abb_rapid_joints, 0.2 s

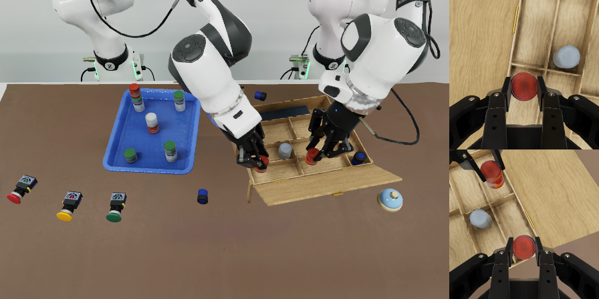R joints 25 23 12 -96 20 141 -52, 580 86 169, 12 48 -87, 97 -25 0, 33. L joints -8 -1 -10 -122 -22 131 68, 558 220 168, 12 -32 -94, -94 -35 0, 33. Camera 1050 -25 873, -58 2 -81, 2 100 1
T_ROB_R: MoveAbsJ [25.0,23.1,12.1,-95.8,19.9,141.1,-51.6], vmax, fine, tool0;
T_ROB_R: g_MoveTo 32.9;
T_ROB_L: MoveAbsJ [-8.3,-1.3,-10.2,-122.2,-21.8,131.5,68.4], vmax, fine, tool0;
T_ROB_L: g_MoveTo 32.8;

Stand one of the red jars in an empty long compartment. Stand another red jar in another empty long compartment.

T_ROB_R: MoveAbsJ [24.8,25.5,12.8,-97.3,20.9,144.8,-53.4], vmax, fine, tool0;
T_ROB_R: g_MoveTo 19.9;
T_ROB_L: MoveAbsJ [-8.6,0.8,-10.3,-124.8,-22.9,136.1,70.1], vmax, fine, tool0;
T_ROB_L: g_MoveTo 20.1;
